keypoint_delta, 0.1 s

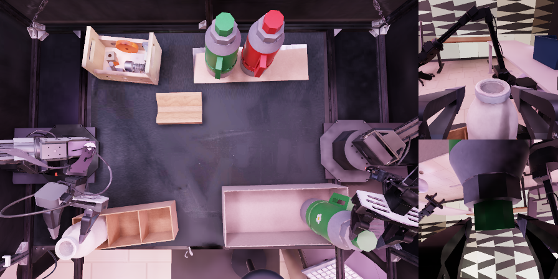R 349 580 -184, -24 64 -73, 95 -1 -32, 54. L -342 617 -192, -19 1 -98, -98 0 19, 57. Camera 857, 0 100 7, 100 0 0

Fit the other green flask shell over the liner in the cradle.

R499504498496499502504500499 L500500500496500501505499499
